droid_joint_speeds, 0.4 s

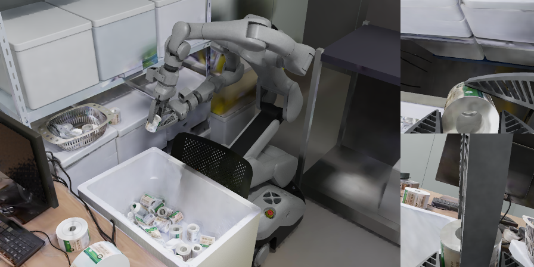R joints -97 -12 -12 -155 -17 -25 -11, 469 -183 373, 100 -1 -6, 1 -96 29, 53. L joints -78 -2 108 -80 -105 64 -16, 469 -174 406, 21 -22 -95, -97 -15 -18, 53. Camera 1482 1007 1381, -61 -56 -56, -67 74 0

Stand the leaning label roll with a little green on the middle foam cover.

[0.00, 0.00, 0.00, 0.00, 0.00, 0.00, 0.00, 0.61, 0.00, 0.01, 0.00, -0.01, 0.00, -0.01, 0.00, 0.45]
